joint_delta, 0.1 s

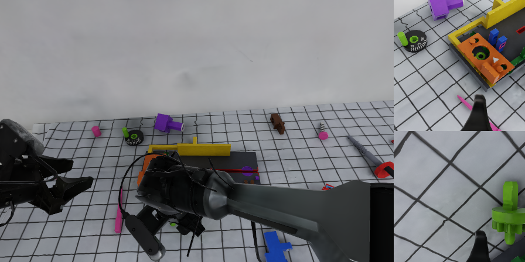R joints 65 126 -102 -17 64 -64, 265 96 69, 28 -1 -96, 70 69 20, 55. L joints 34 66 -39 -59 62 99, 276 274 207, 60 -49 -63, -63 -78 0, 57. Camera 24 39 577, 69 2 -72, -1 -100 -4

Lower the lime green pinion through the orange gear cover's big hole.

R486529524493438507499 L500500500500500500501
